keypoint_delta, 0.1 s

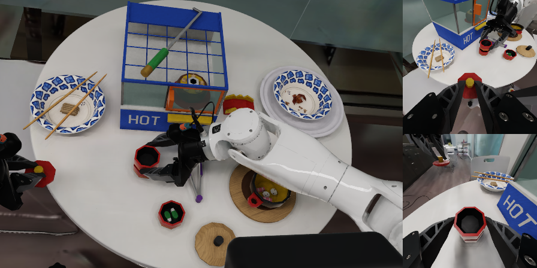R 26 800 426, -83 55 9, 11 0 99, 55. L -183 731 341, 50 72 48, 69 1 -72, 16. Camera 856, 16 83 53, 98 -19 0

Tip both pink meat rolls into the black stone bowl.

R499504501505501540496501461 L500500500489500511511500488
